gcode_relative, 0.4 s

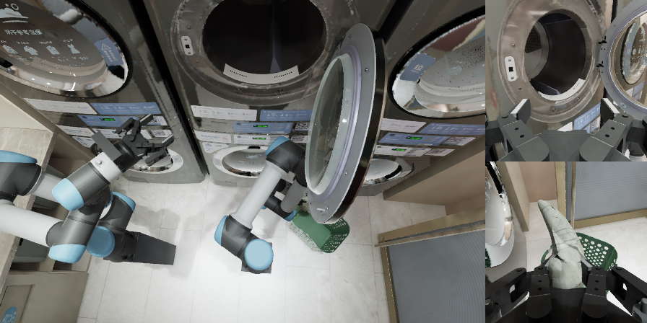R 353 -596 628, -15 -80 -58, -98 20 -1, 24. L 289 -8 1517, 77 -64 -9, -64 -77 0, 85. Camera -64 -263 2198, 37 3 -93, 8 -100 0

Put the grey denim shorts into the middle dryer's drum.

T1 G91 G1 X-4.3 Y110.9 Z17.4 A0.4 B0.8 C2.4 S0.4
T2 G91 G1 X0.0 Y0.0 Z0.0 A0.0 B0.0 C0.0 S85.0
